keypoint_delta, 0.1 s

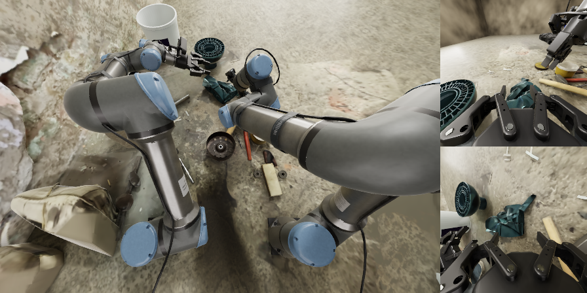R 66 628 591, -20 84 50, 59 51 -63, 88. L -63 604 706, 91 40 7, 6 4 -100, 57. Camera 769, 0 92 40, 100 0 0

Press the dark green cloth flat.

R500500500500500500500500500 L485486501496510504497510495
